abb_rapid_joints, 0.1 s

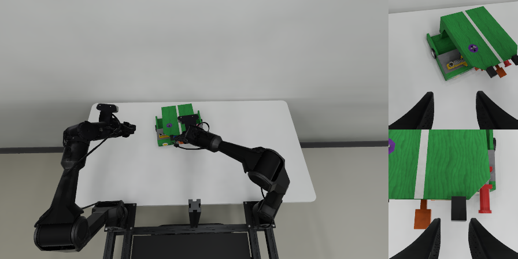R joints 55 105 -79 -25 53 58, 306 -5 182, 45 7 -89, 15 -99 0, 25. L joints 1 62 -61 -24 60 20, 278 236 316, 54 -34 -77, -28 -93 22, 37. Camera -126 -9 991, 50 -1 -87, -2 -100 1
T_ROB_R: MoveAbsJ [54.7,105.0,-79.5,-25.4,52.6,58.4], vmax, fine, tool0;
T_ROB_R: g_MoveTo 25.1;
T_ROB_L: MoveAbsJ [1.4,62.0,-61.2,-24.3,59.9,20.1], vmax, fine, tool0;
T_ROB_L: g_MoveTo 36.7;

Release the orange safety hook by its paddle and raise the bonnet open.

T_ROB_R: MoveAbsJ [63.1,103.0,-72.6,-43.7,48.8,79.7], vmax, fine, tool0;
T_ROB_R: g_MoveTo 25.6;
T_ROB_L: g_MoveTo 37.4;
